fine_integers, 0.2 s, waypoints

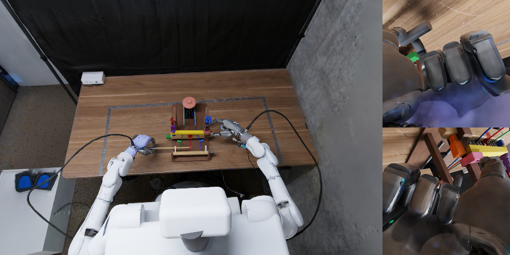R 513 -132 136, 6 76 -64, -100 4 -5, 39, tips -64 -142 237, -60 -189 237, -27 -148 136, -6 -149 133, 15 -156 127. L 439 198 78, 5 -27 -96, 100 5 4, 11, tips -49 162 225, -50 182 227, -23 156 128, -5 159 123, 14 165 116. Camera -113 17 1304, 48 -2 -87, -4 -100 0
51331,-13221,13592,-16741,16968,7267,3895,-6358,-14155,23709,-6016,-18904,23711,-2709,-14831,13644,-584,-14936,13340,1514,-15578,12741,43888,19764,7784,20081,21069,-2344,1088,-4929,16233,22504,-5035,18234,22670,-2290,15634,12816,-456,15888,12336,1359,16514,11622

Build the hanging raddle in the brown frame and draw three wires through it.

51325,-13212,13577,-16735,16951,7257,3990,-6325,-14234,23697,-5967,-18776,23692,-2706,-14824,13651,-584,-14937,13339,1514,-15578,12741,43820,17763,7784,20053,21164,-2574,0,-4935,16217,22512,-5033,18227,22668,-2290,15635,12815,-447,15874,12357,1359,16514,11622
